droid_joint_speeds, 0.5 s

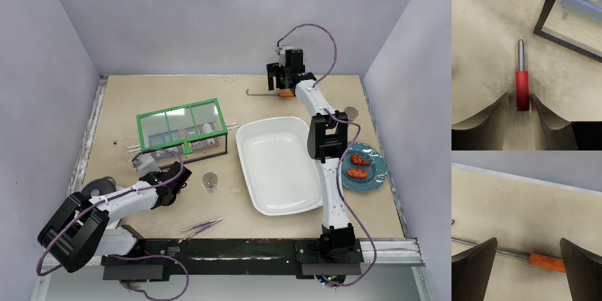R joints 8 151 134 -22 -3 -1, 661 -203 58, 76 15 -64, 19 -98 0, 78. L joints -38 75 26 -27 -42 -70, 216 254 19, 56 42 -71, 62 -79 2, 27. Camera -150 22 976, 47 0 -88, -1 -100 0

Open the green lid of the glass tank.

[0.01, 0.18, -0.18, 0.24, 0.04, 0.00, 0.10, -0.17, -0.26, 0.43, -0.65, -0.14, -0.14, 0.68]
